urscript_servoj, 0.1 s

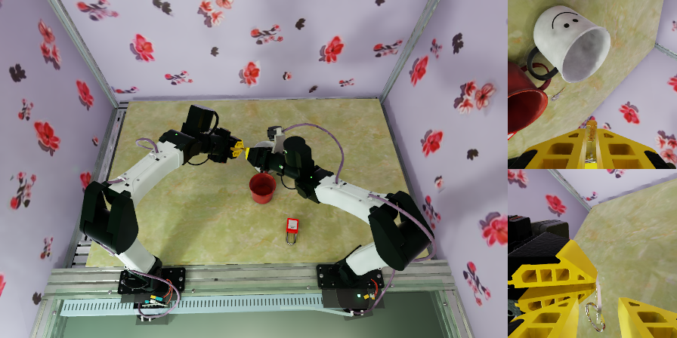R joints 37 84 47 20 -16 37, 340 -10 199, 59 75 -29, 46 -61 -64, 27. L joints -28 94 76 -28 29 -92, 359 31 193, 32 -70 -64, 68 -30 67, 6. Camera -162 -8 947, 51 -1 -86, -2 -100 0
servoj([0.6390, 1.4716, 0.8145, 0.3460, -0.2738, 0.6496]) # right
rq_move(182) # right
servoj([-0.4971, 1.6450, 1.3263, -0.4886, 0.5004, -1.6141]) # left
rq_move(238) # left

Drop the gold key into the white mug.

servoj([0.6505, 1.4997, 0.8289, 0.3696, -0.2575, 0.6515]) # right
rq_move(181) # right
servoj([-0.4969, 1.6501, 1.3290, -0.4920, 0.4948, -1.6126]) # left
rq_move(255) # left
